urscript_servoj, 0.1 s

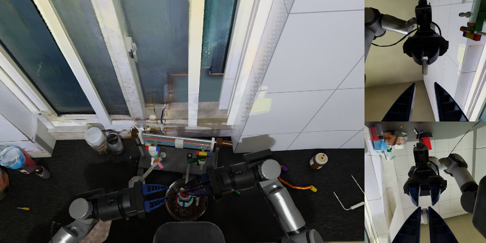R joints -26 -42 12 -99 -129 79 18, 292 -23 317, -21 97 -8, -98 -20 7, 10. L joints 1 58 -13 -126 147 42 3, 279 43 329, 20 -98 9, 98 20 -5, 27. Camera 45 -24 1316, 45 1 -89, -1 -100 -2
servoj([-0.4587, -0.7315, 0.2052, -1.7333, -2.2561, 1.3757, 0.3065]) # right
rq_move(229) # right
servoj([0.0212, 1.0037, -0.2321, -2.2027, 2.5597, 0.7350, 0.0457]) # left
rq_move(187) # left

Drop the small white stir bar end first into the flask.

rq_move(255) # right
servoj([-0.0234, 0.9911, -0.2779, -2.2072, 2.5305, 0.6922, 0.0266]) # left
rq_move(185) # left
